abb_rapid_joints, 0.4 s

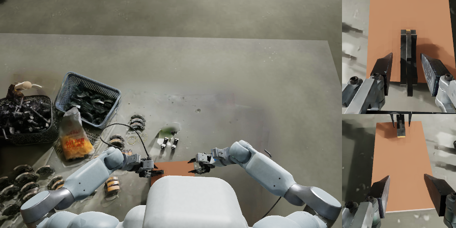R joints -33 45 -35 86 14 -5 -49, 356 -43 148, -4 70 -71, 100 6 0, 46. L joints 45 -41 26 -84 -8 5 45, 343 125 88, 3 -61 -79, -100 -6 0, 36. Camera -1 30 1442, 45 2 -89, 3 -100 -1
T_ROB_R: MoveAbsJ [-33.0,44.7,-34.9,85.6,14.2,-5.2,-48.6], vmax, fine, tool0;
T_ROB_R: g_MoveTo 45.8;
T_ROB_L: MoveAbsJ [44.8,-40.6,25.8,-83.7,-8.2,5.4,45.4], vmax, fine, tool0;
T_ROB_L: g_MoveTo 35.6;

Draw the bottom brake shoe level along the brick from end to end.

T_ROB_R: MoveAbsJ [-33.0,46.4,-35.3,85.7,13.7,-6.6,-48.0], vmax, fine, tool0;
T_ROB_R: g_MoveTo 45.7;
T_ROB_L: MoveAbsJ [46.8,-35.1,22.1,-86.0,-11.9,1.3,47.8], vmax, fine, tool0;
T_ROB_L: g_MoveTo 36.7;
